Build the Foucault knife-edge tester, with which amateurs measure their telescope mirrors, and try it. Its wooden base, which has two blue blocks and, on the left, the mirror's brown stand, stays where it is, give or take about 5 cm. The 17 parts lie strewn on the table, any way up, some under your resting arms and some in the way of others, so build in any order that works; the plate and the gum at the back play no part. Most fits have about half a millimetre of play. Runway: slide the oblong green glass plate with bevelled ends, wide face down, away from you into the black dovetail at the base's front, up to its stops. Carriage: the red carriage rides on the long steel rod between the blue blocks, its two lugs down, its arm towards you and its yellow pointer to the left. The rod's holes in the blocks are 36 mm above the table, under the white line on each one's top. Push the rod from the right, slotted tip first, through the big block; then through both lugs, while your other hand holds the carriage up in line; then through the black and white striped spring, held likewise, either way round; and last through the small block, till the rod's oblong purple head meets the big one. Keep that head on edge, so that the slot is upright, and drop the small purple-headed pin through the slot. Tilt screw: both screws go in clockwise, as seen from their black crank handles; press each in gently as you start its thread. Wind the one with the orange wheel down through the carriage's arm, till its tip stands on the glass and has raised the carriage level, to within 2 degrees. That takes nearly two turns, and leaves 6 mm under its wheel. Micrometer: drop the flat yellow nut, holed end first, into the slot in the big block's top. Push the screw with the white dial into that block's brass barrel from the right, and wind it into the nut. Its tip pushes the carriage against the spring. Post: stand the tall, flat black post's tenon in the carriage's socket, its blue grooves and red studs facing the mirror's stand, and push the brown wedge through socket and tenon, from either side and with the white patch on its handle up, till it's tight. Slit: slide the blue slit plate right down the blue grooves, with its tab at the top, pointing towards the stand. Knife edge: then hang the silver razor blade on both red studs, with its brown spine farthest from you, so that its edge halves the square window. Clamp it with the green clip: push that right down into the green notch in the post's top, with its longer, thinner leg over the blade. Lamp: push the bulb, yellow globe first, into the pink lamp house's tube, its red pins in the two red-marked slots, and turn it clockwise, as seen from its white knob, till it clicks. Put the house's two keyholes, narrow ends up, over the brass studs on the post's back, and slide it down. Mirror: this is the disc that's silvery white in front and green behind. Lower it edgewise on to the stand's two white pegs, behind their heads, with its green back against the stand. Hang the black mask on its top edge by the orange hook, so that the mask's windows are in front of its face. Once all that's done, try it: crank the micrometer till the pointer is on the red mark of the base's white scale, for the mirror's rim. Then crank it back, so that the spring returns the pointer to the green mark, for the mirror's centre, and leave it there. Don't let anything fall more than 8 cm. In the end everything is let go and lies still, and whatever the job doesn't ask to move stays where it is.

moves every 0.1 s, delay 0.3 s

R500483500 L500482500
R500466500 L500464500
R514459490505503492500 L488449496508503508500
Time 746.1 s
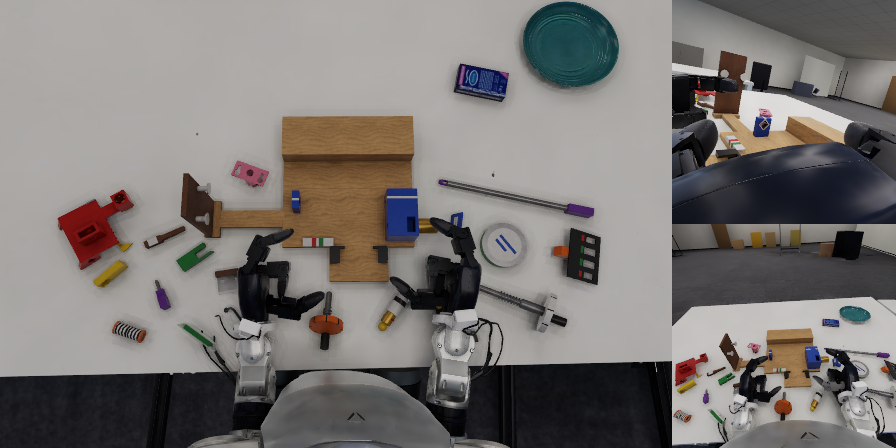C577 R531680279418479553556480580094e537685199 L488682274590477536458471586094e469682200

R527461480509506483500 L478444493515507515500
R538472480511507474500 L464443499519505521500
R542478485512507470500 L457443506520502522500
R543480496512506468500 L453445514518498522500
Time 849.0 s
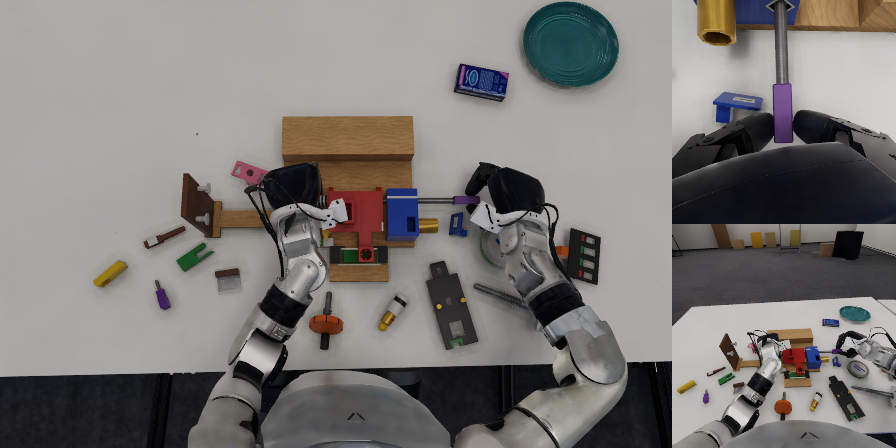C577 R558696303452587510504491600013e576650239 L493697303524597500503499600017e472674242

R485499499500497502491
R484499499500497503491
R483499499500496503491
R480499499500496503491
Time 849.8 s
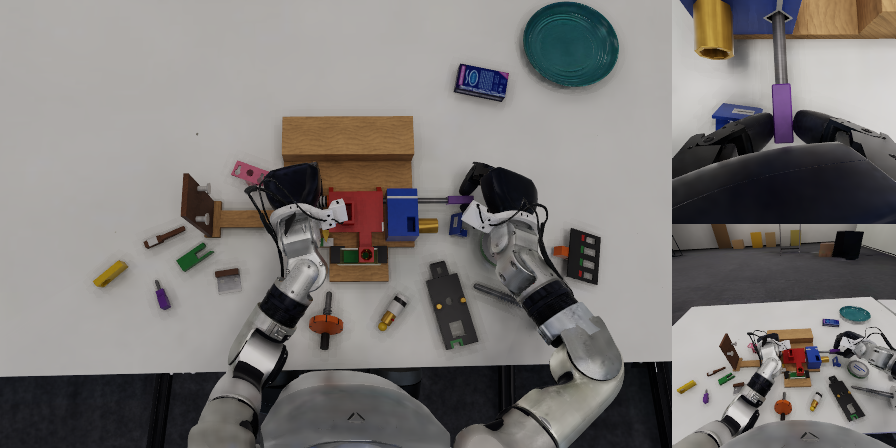C577 R556696303454588511505491599013e576650240 L493697303524597500503499600017e472674242

R485499499500495503491
R485499499500495503491
R485499499500495503491
R485499499500495503491
R485499499500495503491
R485499499500495503491 L500500501
R485499499500495503491 L500501501
R485499499500495503491
R485499499500495503491
R485499499500495503491
R485499499500495503491
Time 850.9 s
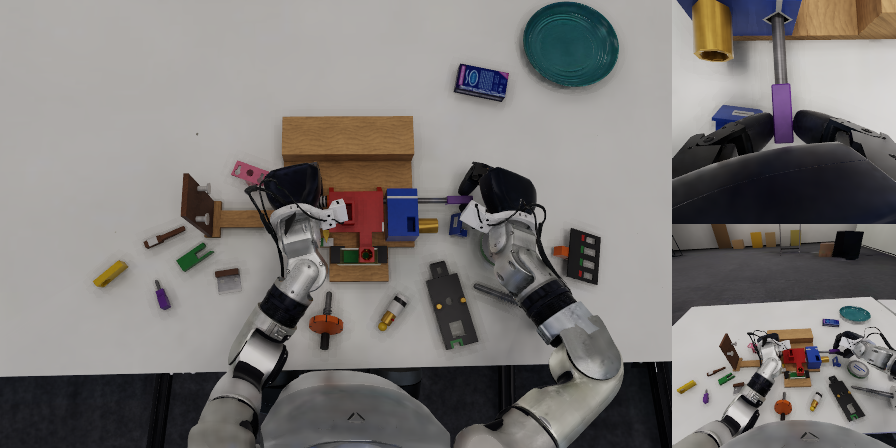C577 R555696303454588511506491599013e576650240 L493697303524597500504499600017e472674242

R485499499500495503491
R486499499500496503491 L498500501
R486499498500496503491
R486499498500496503491
R489499499500496503491
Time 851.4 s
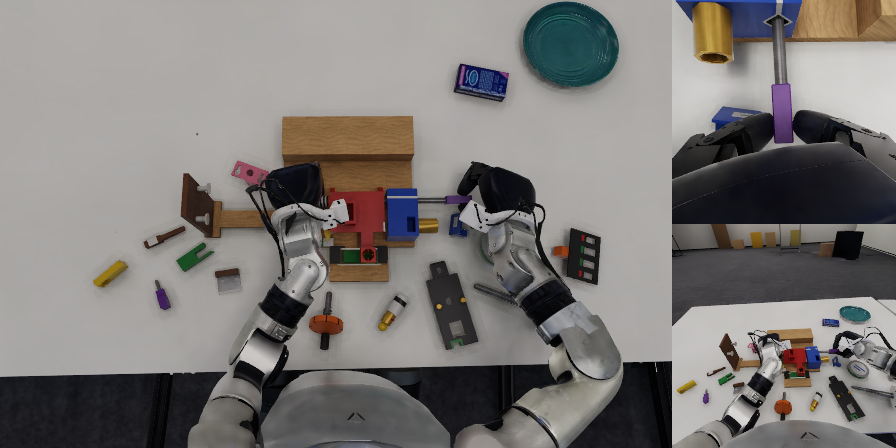C577 R555696303454588511505491599013e575650240 L494697303524597500504499600017e472674242

R494500499499498502491
R495500499
R496500499
R496500500
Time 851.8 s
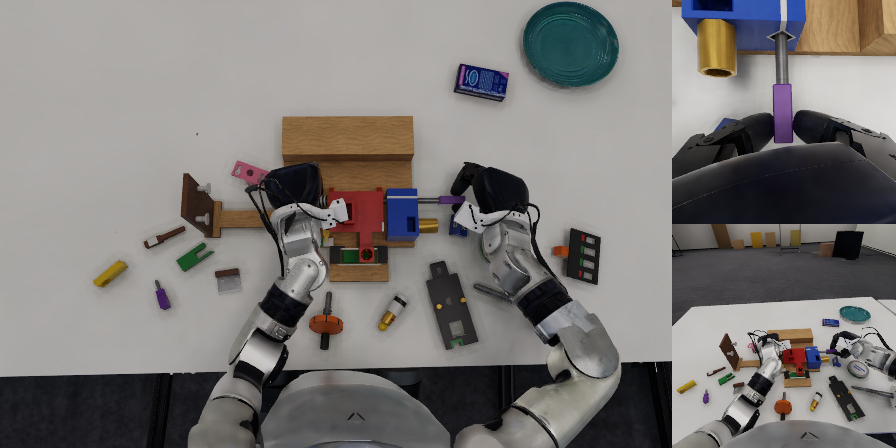C577 R552696303452587509503491600013e575650240 L493697304524597500503499600017e472674242

R497500500
R497500500
R496500500
R494500500
R492500499
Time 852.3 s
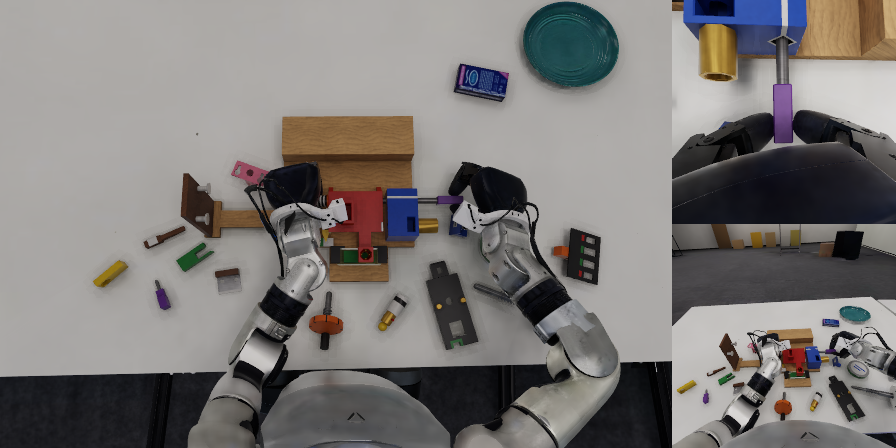C577 R551696303451587509502491600013e575651241 L493697304524597500503499600017e472674242

R493500499
R496500500
R494500500
R492500499
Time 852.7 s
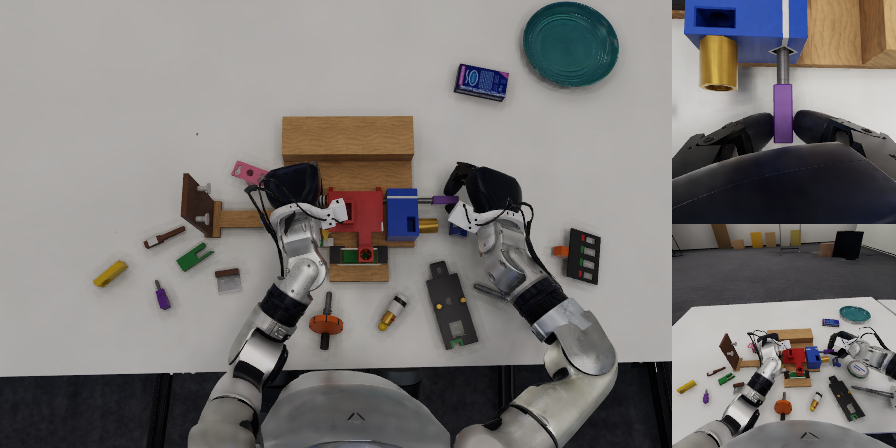C577 R549696303450586508502491600013e574651241 L493697304524597500503499600017e472674242

R493500499
R494500500
R495499500
R496499500
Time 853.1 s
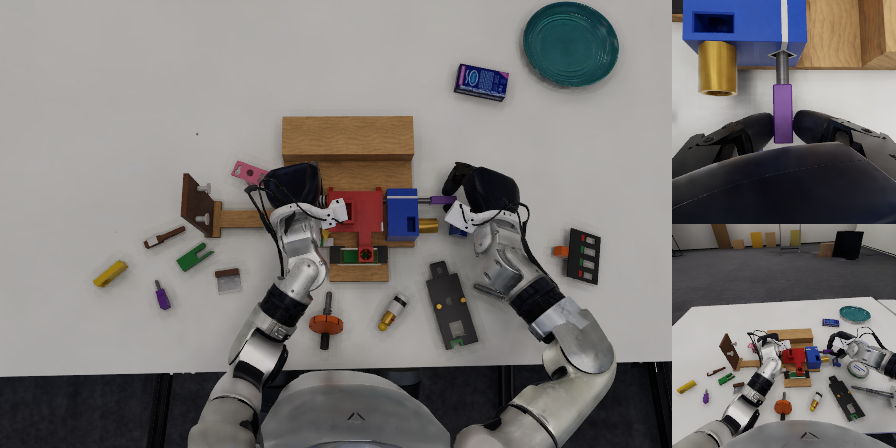C577 R548696303451587509503491600013e574651242 L493697304524597500503499600017e472674242

R496500500
R496500500
R497500500
R497500500
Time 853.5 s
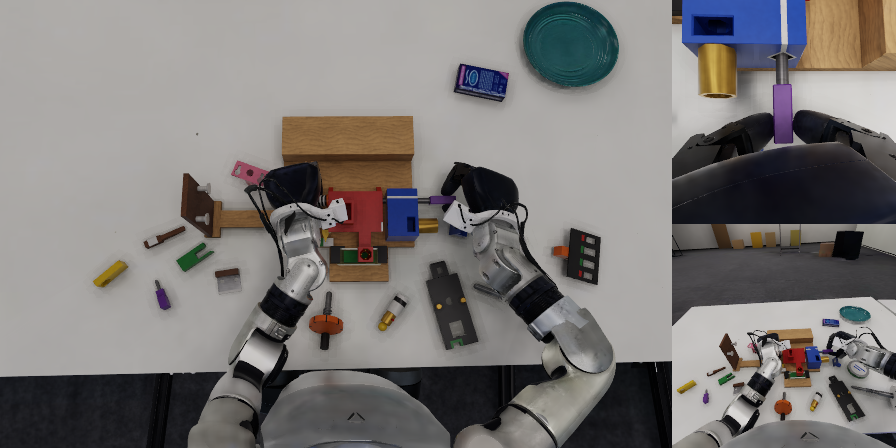C577 R548696303451587509503492600013e574651242 L493697304524597500503499600017e472674242

R497500500
R497499500 L500500500500500500520
R497500500 L500500500500500500520
R497500500 L500500500500500500513
R505500500 L499500501500500501509
R507500500 L498500501500499501507
R507500500 L498501500500499501506
R506500500 L498502500500499501505
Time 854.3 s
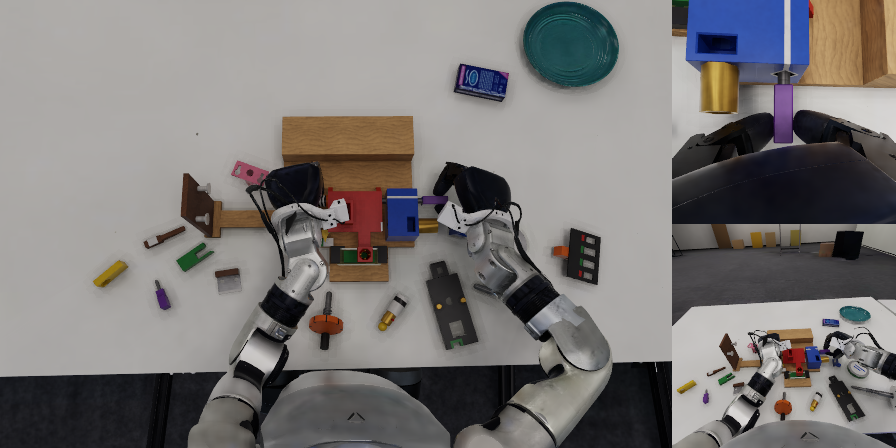C577 R545696303449586507500491600013e573651242 L494697303524597499504500600024e472674242

R506500500 L498502500500500501505
R506500500 L498502500500500501505
R506500500
R506500500
